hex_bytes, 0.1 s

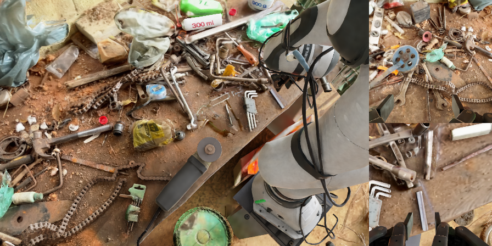R 359 900 546, -1 100 -1, 95 1 30, 38. L -462 573 -54, -31 89 34, 70 -2 71, 89. Camera 970, 0 91 41, 100 0 0

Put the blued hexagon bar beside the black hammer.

7ED7EE8188008077C895480080080080080080000F
